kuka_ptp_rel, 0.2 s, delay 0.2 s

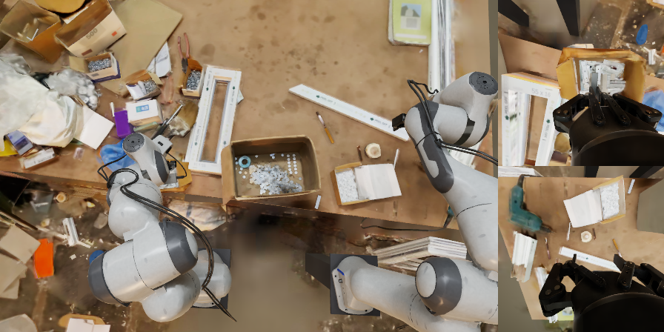R joints -9 -3 -1 -117 -1 115 -6, 529 -404 310, 0 0 -100, 8 100 0, 87. L joints 5 3 19 -147 -2 146 15, 387 496 90, -7 -1 -100, -17 99 0, 11. Camera 174 135 1285, 20 1 -98, 4 -100 0

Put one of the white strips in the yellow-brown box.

R: GRIP(87.6)
L: PTP_REL {A1 0.02, A2 0.71, A3 -0.07, A4 0.04, A5 -0.49, A6 0.62, A7 0.39}
L: GRIP(0.0)
